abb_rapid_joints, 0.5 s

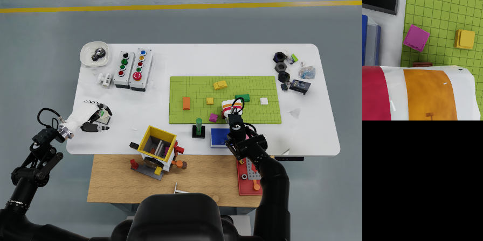R joints 63 -7 -4 35 -82 0 -19, 583 -200 21, 9 36 -93, 98 12 14, 30, tips -71 110 181, -80 169 201, -69 120 145, -87 120 134, -108 124 127. L joints -32 59 -51 -82 80 -13 -16, 453 263 227, -6 -83 -56, 99 -12 6, 46, tips -1 135 173, 3 202 183, 17 144 132, 32 153 122, 53 161 116. Camera 19 -29 1207, 41 2 -91, 2 -100 -2
T_ROB_R: MoveAbsJ [63.5,-6.9,-3.7,35.1,-82.5,-0.1,-18.5], vmax, fine, tool0;
T_ROB_R: g_MoveTo 30.3;
T_ROB_R: Set_thumb [-71.0,109.8,181.4];
T_ROB_R: Set_index [-80.1,169.3,200.5];
T_ROB_R: Set_middle [-69.2,119.9,144.6];
T_ROB_R: Set_ring [-87.2,119.6,134.3];
T_ROB_R: Set_little [-108.0,124.3,126.6];
T_ROB_L: MoveAbsJ [-31.5,59.0,-50.9,-82.4,80.3,-12.9,-16.2], vmax, fine, tool0;
T_ROB_L: g_MoveTo 45.9;
T_ROB_L: Set_thumb [-1.0,134.6,172.6];
T_ROB_L: Set_index [3.3,202.4,183.2];
T_ROB_L: Set_middle [16.6,143.7,131.8];
T_ROB_L: Set_ring [32.3,152.7,122.4];
T_ROB_L: Set_little [53.1,161.3,116.1];

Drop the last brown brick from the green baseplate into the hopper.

T_ROB_R: MoveAbsJ [69.0,-13.3,-2.5,46.5,-80.9,5.8,-20.9], vmax, fine, tool0;
T_ROB_R: g_MoveTo 16.4;
T_ROB_L: g_MoveTo 49.6;
T_ROB_L: Set_thumb [-1.0,135.3,172.4];
T_ROB_L: Set_index [3.4,201.9,183.2];
T_ROB_L: Set_ring [32.3,152.7,122.3];
